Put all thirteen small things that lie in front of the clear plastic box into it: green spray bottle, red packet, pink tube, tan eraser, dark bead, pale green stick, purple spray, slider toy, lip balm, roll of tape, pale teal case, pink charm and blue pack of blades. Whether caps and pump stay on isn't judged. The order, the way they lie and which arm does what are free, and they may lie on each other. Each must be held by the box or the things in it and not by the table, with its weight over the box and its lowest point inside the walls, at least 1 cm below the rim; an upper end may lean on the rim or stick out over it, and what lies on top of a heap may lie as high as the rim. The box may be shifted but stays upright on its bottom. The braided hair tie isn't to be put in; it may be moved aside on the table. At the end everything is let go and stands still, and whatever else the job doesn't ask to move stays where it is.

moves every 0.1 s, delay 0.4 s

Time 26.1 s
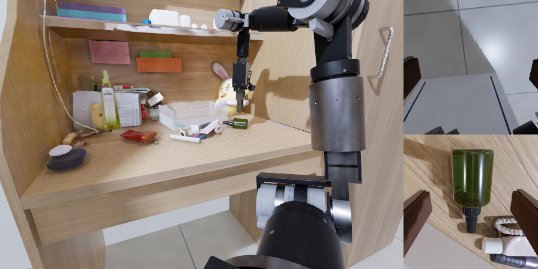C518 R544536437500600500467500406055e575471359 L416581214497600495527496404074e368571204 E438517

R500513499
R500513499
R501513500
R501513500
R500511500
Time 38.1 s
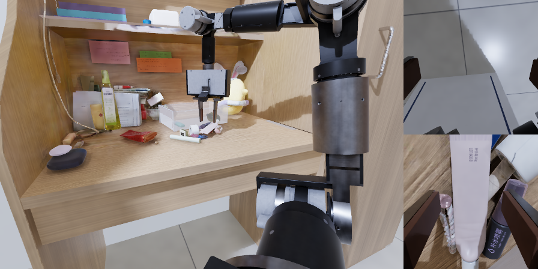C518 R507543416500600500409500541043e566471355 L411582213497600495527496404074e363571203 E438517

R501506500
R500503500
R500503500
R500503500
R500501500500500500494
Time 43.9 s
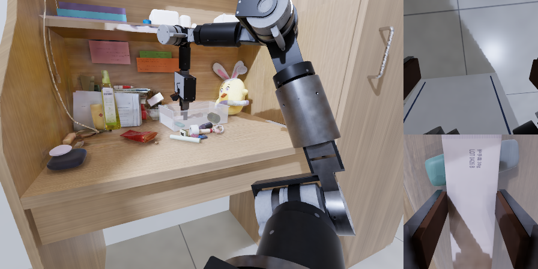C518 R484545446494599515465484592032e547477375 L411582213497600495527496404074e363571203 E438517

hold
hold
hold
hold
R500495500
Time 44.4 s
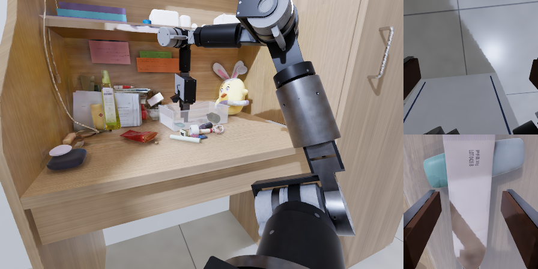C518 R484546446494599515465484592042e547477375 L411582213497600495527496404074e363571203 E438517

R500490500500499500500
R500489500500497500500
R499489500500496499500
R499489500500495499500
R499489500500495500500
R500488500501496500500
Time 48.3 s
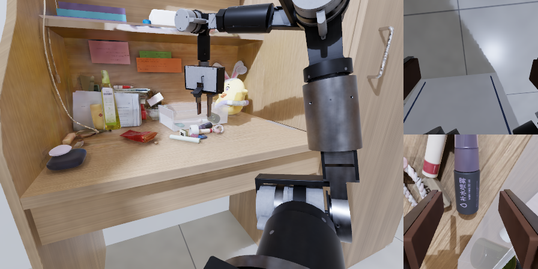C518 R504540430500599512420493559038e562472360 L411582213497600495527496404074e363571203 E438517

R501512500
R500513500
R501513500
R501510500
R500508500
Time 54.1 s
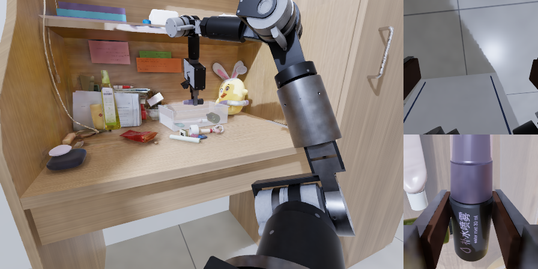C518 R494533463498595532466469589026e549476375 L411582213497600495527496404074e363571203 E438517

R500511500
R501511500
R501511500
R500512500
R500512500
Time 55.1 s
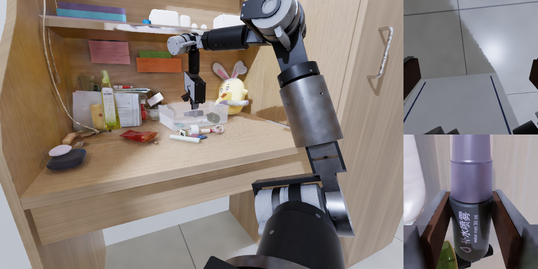C518 R494546463498595532466469589026e551476375 L411582213497600495527496404074e363571203 E438517

hold
hold
hold
hold
R500495500
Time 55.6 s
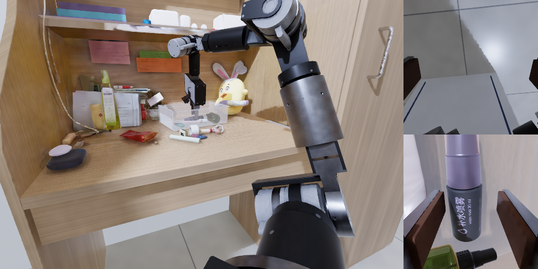C518 R494547463498595532466469589036e551476375 L411582213497600495527496404074e363571203 E438517

R500489500
R500487500
R499487500
R499487500
R499487500
R499488500500500500496
R500488500500500500506
R500487500
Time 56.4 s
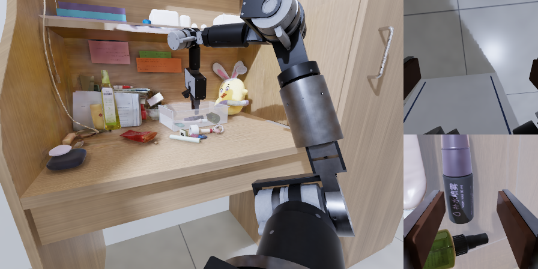C518 R495540463498595532466469589036e550476375 L411582213497600495527496404074e363571203 E438517

R499487500
R499487500500500500506
R499488500
R499488500
R500487500
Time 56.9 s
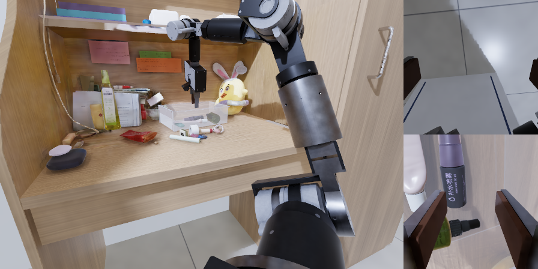C518 R495533463498595532466469589034e549476375 L411582213497600495527496404074e363571203 E438517

R499493500
hold
hold
hold
R504504473494496499500e510495490
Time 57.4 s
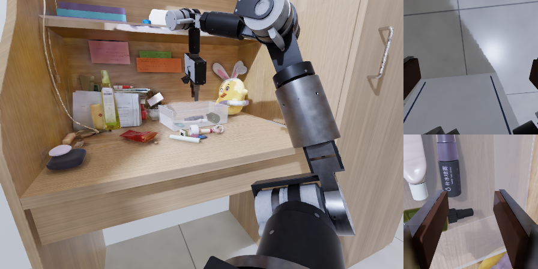C518 R495527463498595532466469589031e548476374 L411582213497600495527496404074e363571203 E438517

R515513411481487497500e530486468
R528515371474481495500e544483453
R528508399481484496500e537489462
R513501461493494499500e516496484
R502500495
R500500500
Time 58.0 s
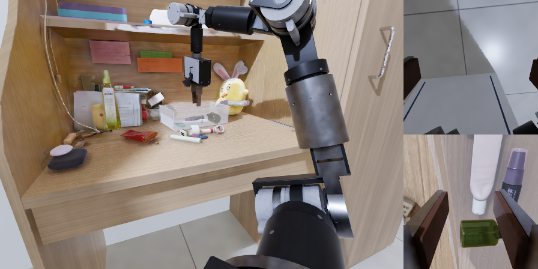C518 R500532428499600506450494586031e554473367 L411582213497600495527496404074e363571203 E438517

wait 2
R500505500
R500510500500501500500
R501512500
R501512500500502500500
R500511500
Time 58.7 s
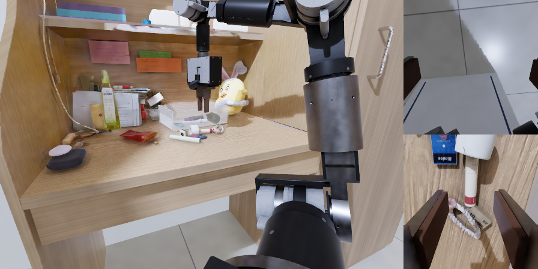C518 R503533418500600500445500584031e562471359 L411582213497600495527496404074e363571203 E438517

R500511499500502500500
R501511499
R501511500500501500500
R500512500
R500512500
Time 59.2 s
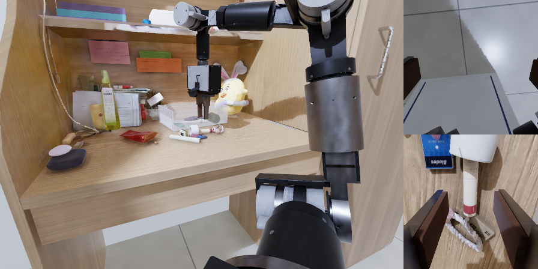C518 R503540418500600500448500585031e562471358 L411582213497600495527496404074e363571203 E438517

R501511500
R501511500
R500511500
R500511500
R501510500
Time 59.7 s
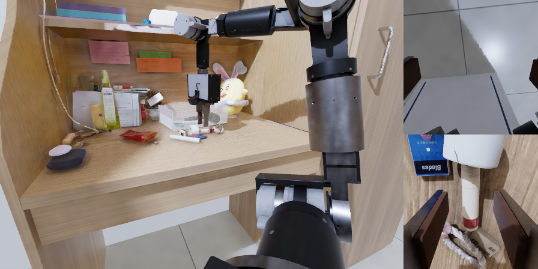C518 R503546418500600500449500586031e563471358 L411582213497600495527496404074e363571203 E438517

R501509500
R500506500
R500504500
R501502500500501500504
hold
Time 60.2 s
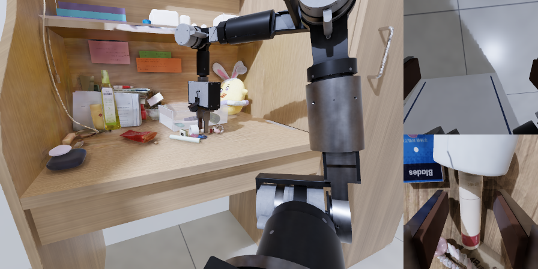C518 R503552418500600500449499586031e563471359 L411582213497600495527496404074e363571203 E438517

R500500500500500500504
hold
R500500500500500500504
hold
R500500500500500500504
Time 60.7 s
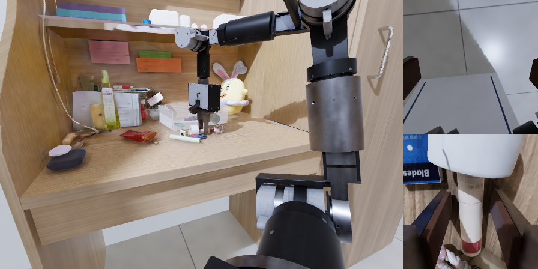C518 R503553418500600500449500586025e564471359 L411582213497600495527496404074e363571203 E438517

hold
R500500500500500500504
hold
R500500500500500500504
hold
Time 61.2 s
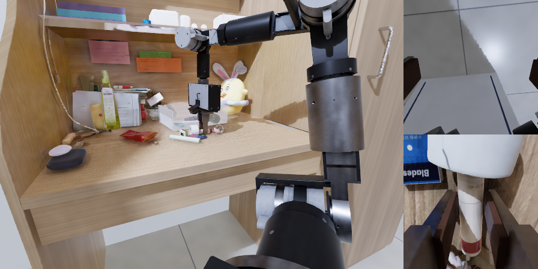C518 R503553418500600500449500586017e564471359 L411582213497600495527496404074e363571203 E438517

hold
R500495500
R500489500
R500487500
R500488500
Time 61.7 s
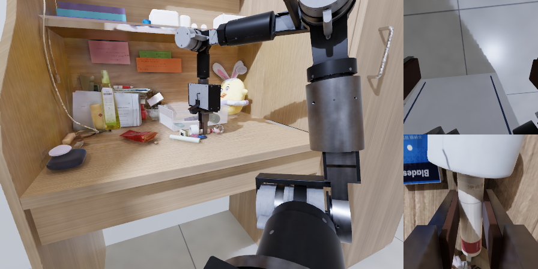C518 R503553418500600500449500586014e564471359 L411582213497600495527496404074e363571203 E438517

R499488500
R499487500
R500488500
R500488500
R499488500499500501500
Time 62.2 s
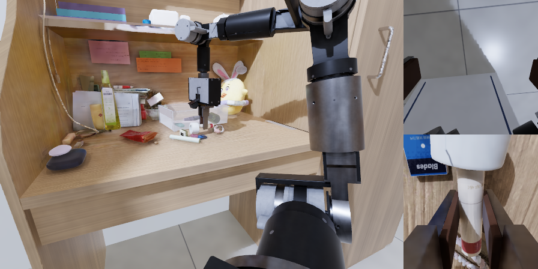C518 R503546418500600500450500586014e563471358 L411582213497600495527496404074e363571203 E438517

R499488500498500503500
R499488500498500504500
R499488500497500504500
R500487500497499504500
R500487500498499504500
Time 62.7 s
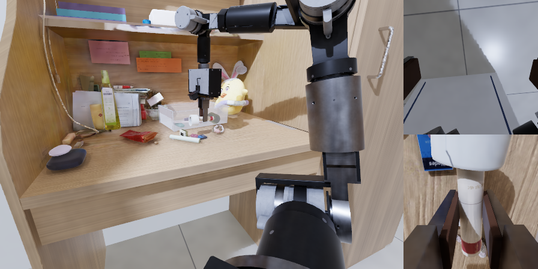C518 R503540418498600499450500586014e564471359 L411582213497600495527496404074e363571203 E438517

R499488500498500504500
R499488500498500504500
R500488500498500504500
R500488500497500504500
R499487500497500504500
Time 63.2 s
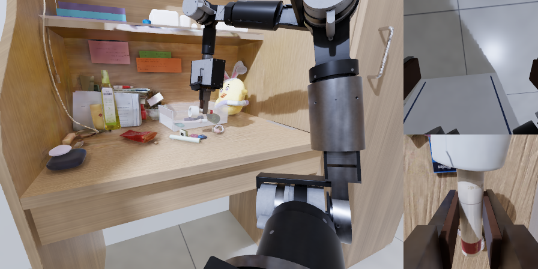C518 R503533418490599494449500586014e567472361 L411582213497600495527496404074e363571203 E438517

R499488501498500504500
R500488500498500504500
R500488500498500504500
R499493500
hold
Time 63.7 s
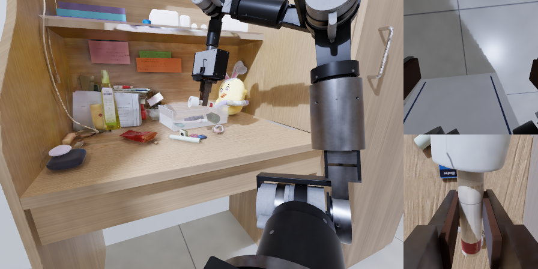C518 R503526418483598490449500586014e569474364 L411582213497600495527496404074e363571203 E438517

hold
hold
hold
hold
R496501506501500501500e497500502
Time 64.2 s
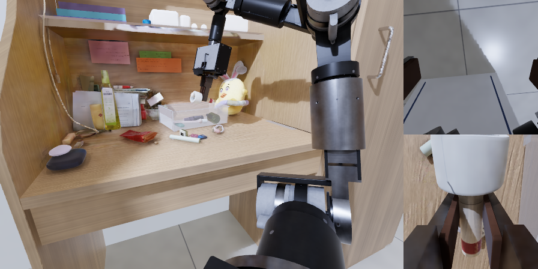C518 R503523418479597488449500586014e570474365 L411582213497600495527496404074e363571203 E438517

R483505521505501503500e490500505
R470510540510501506500e483500508
R463511553513501507500e478501511
R460511561516501507500e474502513
R462510562517500506500e474503512
R468507556516499504500e476504512
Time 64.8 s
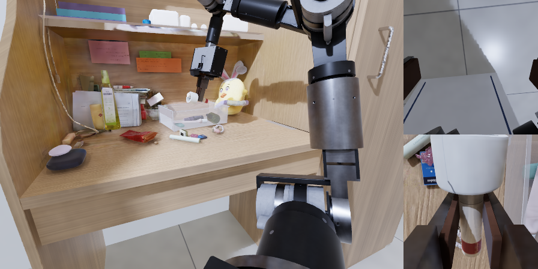C518 R495525428473596497450489586014e566474367 L411582213497600495527496404074e363571203 E438517

R476505545513499503500e481503509
R487503526507499502500e488502505
R496502509e496501502
hold
hold
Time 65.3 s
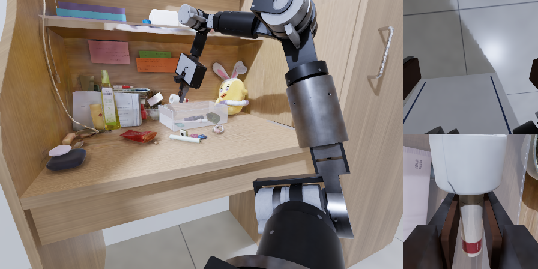C518 R477528460463589525453459578014e555476373 L411582213497600495527496404074e363571203 E438517

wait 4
R500505500
R500510500
R500511499
R500511499
R501511500
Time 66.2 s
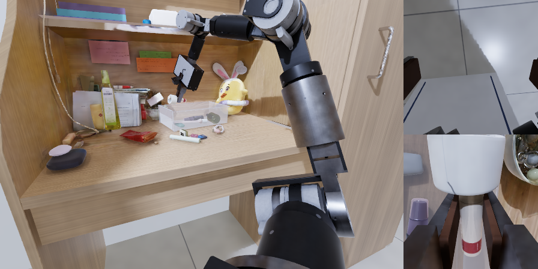C518 R476530462463589527453457577014e553476374 L411582213497600495527496404074e363571203 E438517

R501512500
R500512500
R500511500
R501511500
R501511500
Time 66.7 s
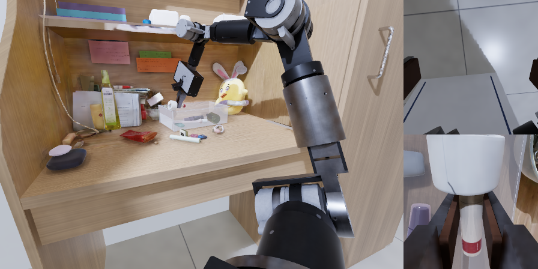C518 R475536462463589527453457577014e554476374 L411582213497600495527496404074e363571203 E438517

R500511500
R500512500
R501512499
R501511499
R500509500
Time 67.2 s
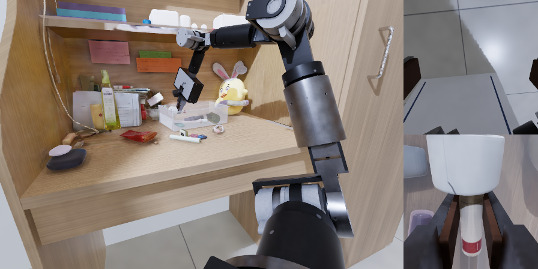C518 R475542462463589527453457577014e555476374 L411582213497600495527496404074e363571203 E438517

R500507500
R501504500500501500514
R501501500500501500509
hold
hold
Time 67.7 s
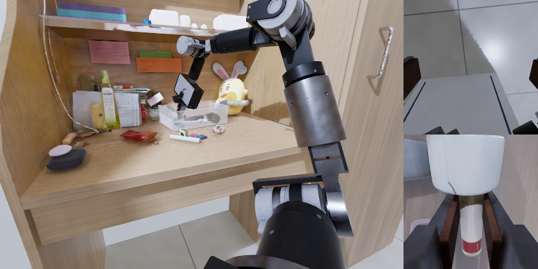C518 R475548462462589527453457577014e555476374 L411582213497600495527496404074e363571203 E438517

hold
hold
hold
R500495500
R500489500
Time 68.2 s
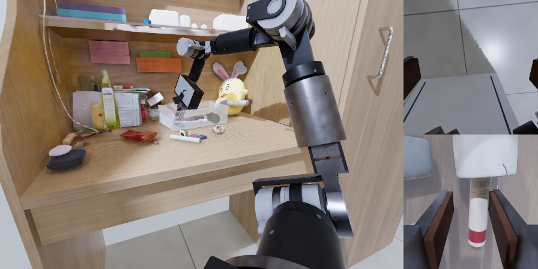C518 R476548462463589527453457577024e555476374 L411582213497600495527496404074e363571203 E438517

R499487500
R499487500
R500488500501499500500
R500488500501498499500
R499487500502495498500
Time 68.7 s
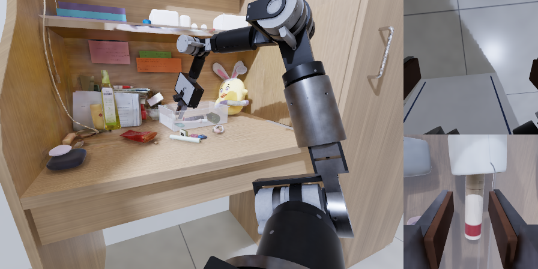C518 R476545462463589527454457577024e555476374 L411582213497600495527496404074e363571203 E438517

R499488500503492498500
R500488500504491498506
R499487501504492498506
R499487500503492498505
R500488500503492498500
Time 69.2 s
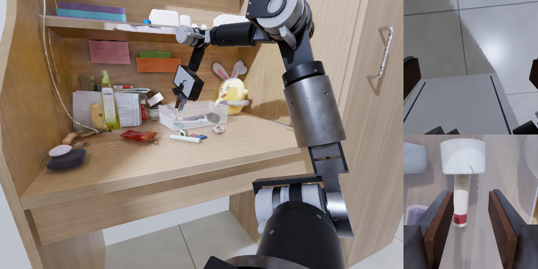C518 R476538462463589527447456572024e555476374 L411582213497600495527496404074e363571203 E438517

R500488501504492498505
R499488500504492497500
R499488500503492497505
R499488500503491498500
R500488500504491498500
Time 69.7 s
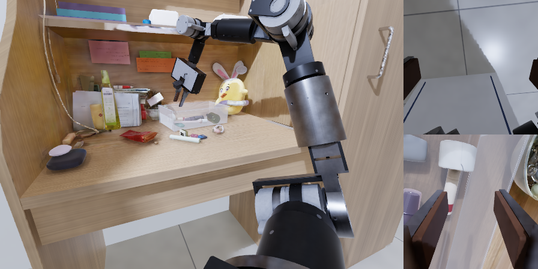C518 R476531462463589528434454559035e555477375 L411582213497600495527496404074e363571203 E438517

R500488500504492498500
R499493500502496499500
hold
hold
hold
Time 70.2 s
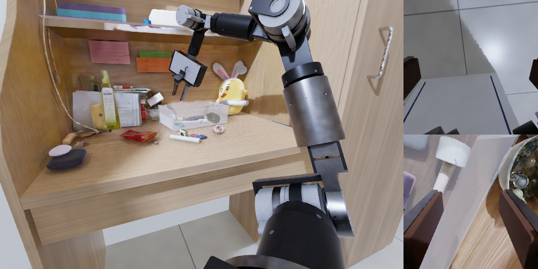C518 R476524462463589528423454544039e554477376 L411582213497600495527496404074e363571203 E438517

R510503487498497496500e503497494
R537512454495490486500e513490477
R567517422491485477500e525484458
R586514409488484475500e531485449
R583510418488486478500e530489451
R555504447492491487500e520495468
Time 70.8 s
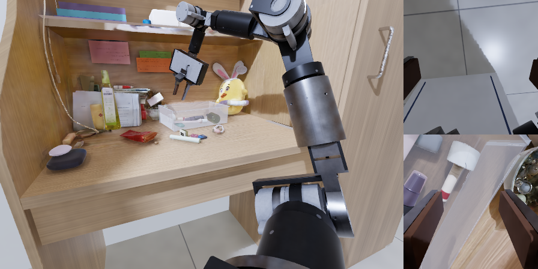C518 R483527452471593521415465539039e557476371 L411582213497600495527496404074e363571203 E438517

R520500482497497496500e508498487
R503500498
hold
hold
hold
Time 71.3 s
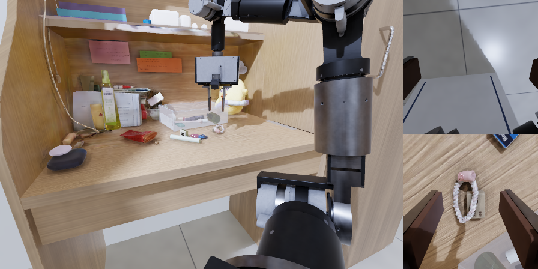C518 R516532417500600500403500524039e568470353 L411582213497600495527496404074e363571203 E438517

R500505500
R500510500
R501511500
R501512500
R501512501500499500500
R501511501
R501511500
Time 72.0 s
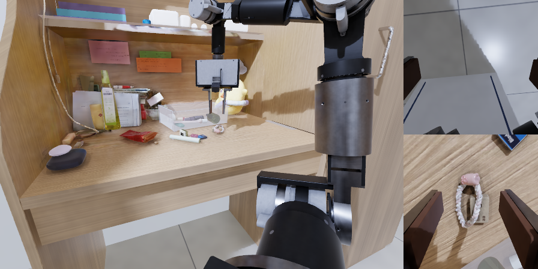C518 R515535417500600500403500523039e568470352 L411582213497600495527496404074e363571203 E438517

R501511500
R501511501
R501512501
R500512500500499500500
R500511500
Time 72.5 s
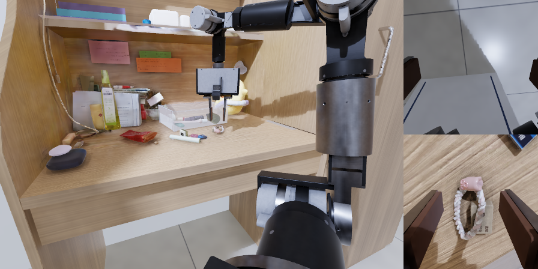C518 R516542417500600500402500522039e569471353 L411582213497600495527496404074e363571203 E438517

R501511500
R501512499
R500510499
R500508500
R500506500
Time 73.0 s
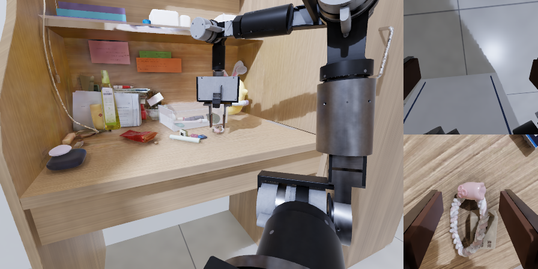C518 R516548418500600500402500521039e570471353 L411582213497600495527496404074e363571203 E438517

R500504500
R500502500500500500495
R501500500500500500495
R500500500500500500490
R500500500500500500490
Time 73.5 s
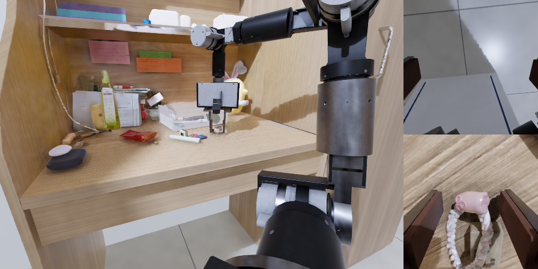C518 R516552417500600500402500521039e571471353 L411582213497600495527496404074e363571203 E438517

R500500500500500500490
R500500500500500500490
R500500500500500500490
R500500500500500500491
R500500500500500500493
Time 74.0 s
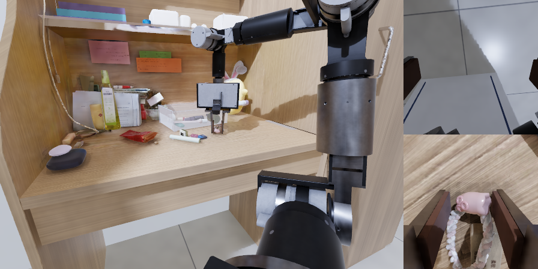C518 R516552417500600500402500521025e571471354 L411582213497600495527496404074e363571203 E438517

R500500500500500500495
R500500500500500500495
R503497499500500500505
R506493498
R508493498
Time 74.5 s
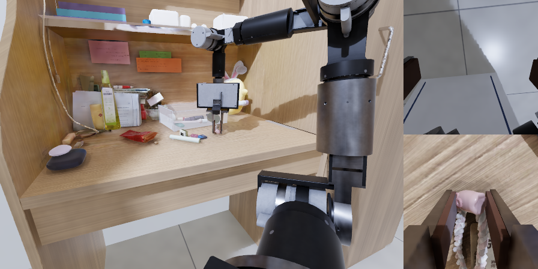C518 R516552417500600500402500521019e571471353 L411582213497600495527496404074e363571203 E438517

R509495498
R510498497
R510499497
R510501497
R510503497
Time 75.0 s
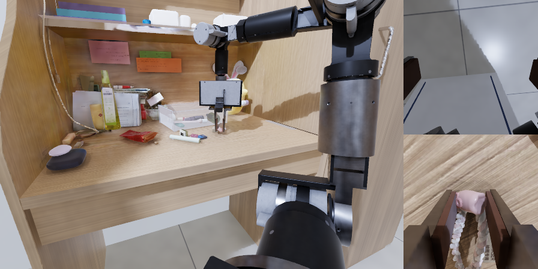C518 R519550416500600500402500521019e573471352 L411582213497600495527496404074e363571203 E438517

R508505498
R507506498
R505504498
R501501500500500500517
R500500500500500500517
